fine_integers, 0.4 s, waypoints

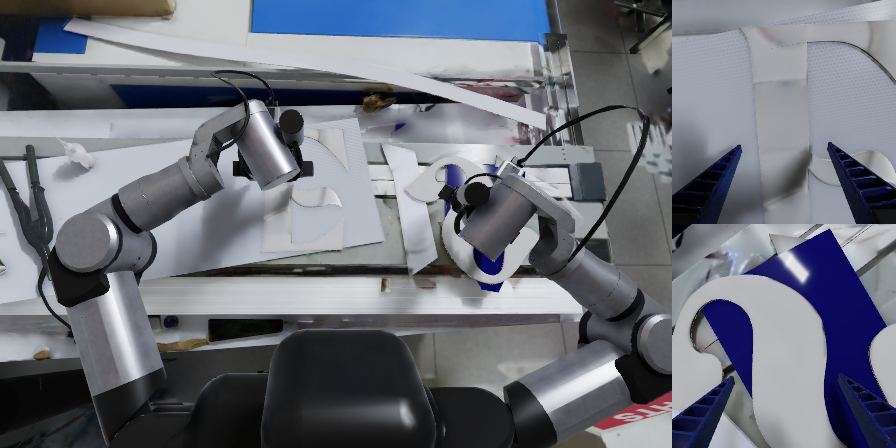R 397 -338 41, 36 -26 -90, -58 -81 0, 103. L 477 86 37, 27 0 -96, 2 -100 0, 91. Camera 147 5 860, 26 -5 -96, -1 -100 5
39655,-33772,4092,27938,-8935,6548,10340,47700,8594,3723,-31108,-245,-4201,9107

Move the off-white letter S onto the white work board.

39573,-33964,3352,27895,-9084,6517,10272,47731,8607,3753,-31102,-236,-4215,9010
